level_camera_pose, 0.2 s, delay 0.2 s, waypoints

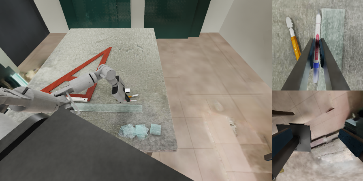R 562 557 114, -1 100 4, 89 3 -46, 94. L -59 758 578, 40 92 2, 3 2 -100, 9. Base. Head 29 48. Camera 814, 0 75 66, 100 0 0
R641639278499600504589503454094 L485689394540592502503502400009 B500500500 E500500

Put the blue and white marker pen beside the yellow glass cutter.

L490696399539592507517500402000 E499500
